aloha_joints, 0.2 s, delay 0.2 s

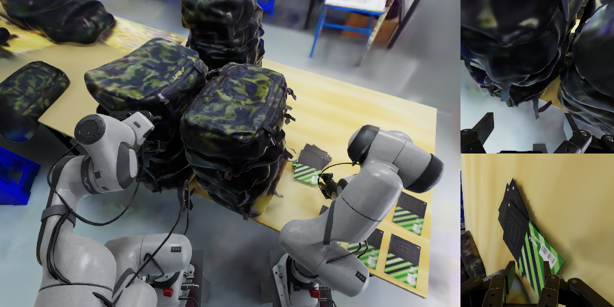R joints -37 38 -1 -138 126 132 -80, 443 -456 79, 75 16 -64, -64 -4 -77, 40. L joints 4 -63 6 -162 1 125 7, 345 298 520, 44 -3 -90, 0 -100 3, 88. Camera -126 1 1250, 53 1 -85, 1 -100 -1
[0.072, -1.093, 0.112, -2.834, 0.009, 2.183, 0.119, 1.00, -0.648, 0.658, -0.026, -2.409, 2.199, 2.296, -1.399, 0.45]

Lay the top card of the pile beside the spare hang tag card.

[0.072, -1.093, 0.112, -2.834, 0.009, 2.183, 0.119, 1.00, -0.705, 0.761, -0.067, -2.407, 2.141, 2.125, -1.578, 0.45]
